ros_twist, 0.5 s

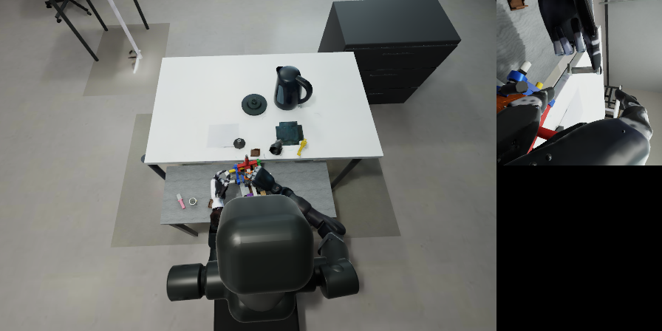R 402 54 122, 37 84 -39, 16 36 92, 67, tips -1 88 170, -5 173 180, -10 98 117, -31 99 119, -48 100 120. L 427 129 121, 58 -69 44, 80 58 -15, 21, tips -7 113 157, -6 161 167, 8 110 110, 33 113 109, 41 114 111. Camera 40 24 1092, 40 1 -92, -2 -100 -2

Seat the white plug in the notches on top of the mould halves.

right_twist: {linear: {x: -0.001, y: 0.038, z: -0.004}, angular: {x: -0.06, y: -0.08, z: 0.07}}
right_gripper: {position: 0.074}
right_thumb: {thumb_x: 0.000, thumb_y: 0.000, thumb_z: 0.000}
right_index: {index_x: 0.000, index_y: 0.000, index_z: 0.000}
right_middle: {middle_x: 0.000, middle_y: 0.000, middle_z: 0.000}
right_ring: {ring_x: 0.000, ring_y: 0.000, ring_z: 0.000}
right_little: {little_x: 0.000, little_y: 0.000, little_z: 0.000}
left_twist: {linear: {x: -0.007, y: 0.001, z: 0.003}, angular: {x: -0.19, y: 0.09, z: 0.01}}
left_gripper: {position: 0.000}
left_thumb: {thumb_x: 0.000, thumb_y: 0.000, thumb_z: 0.000}
left_index: {index_x: 0.000, index_y: 0.000, index_z: 0.000}
left_middle: {middle_x: 0.000, middle_y: 0.000, middle_z: 0.000}
left_ring: {ring_x: 0.000, ring_y: 0.000, ring_z: 0.000}
left_little: {little_x: 0.000, little_y: 0.000, little_z: 0.000}
